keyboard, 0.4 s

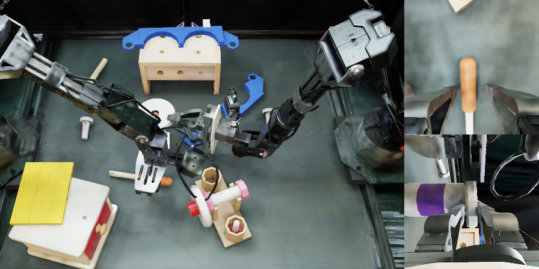R -55 748 531, -94 1 34, -1 -100 1, 16. L -101 841 422, 0 100 0, -17 0 -99, 41. Camera 857, 2 84 55, 100 -2 0

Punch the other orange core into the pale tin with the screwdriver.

R> f7 x16
